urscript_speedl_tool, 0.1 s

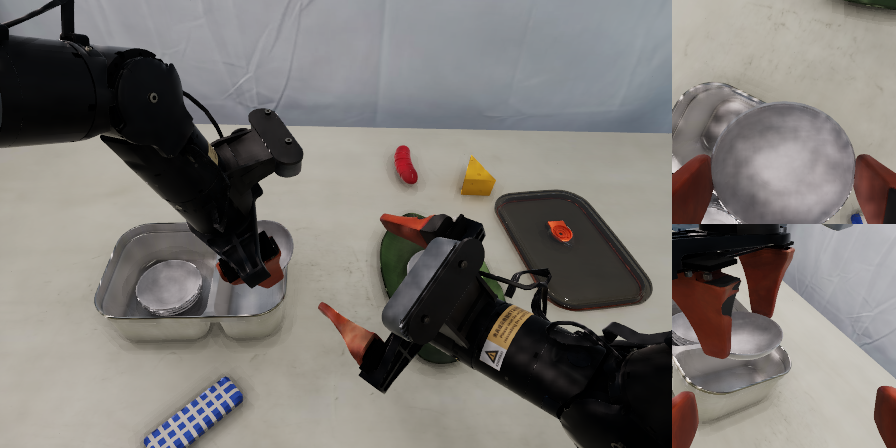R 33 329 273, -70 21 68, 57 -40 72, 96. L -78 356 323, 27 93 23, 48 8 -87, 78. Camera 485, 1 70 71, 100 -2 0

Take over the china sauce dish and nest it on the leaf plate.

speedl(in_tool([0.000, 0.000, 0.000, 0.00, 0.00, 0.00]), a=5) # right
rq_move(9) # right
speedl(in_tool([0.108, 0.079, 0.006, 0.05, 0.24, 0.12]), a=5) # left
rq_move(89) # left
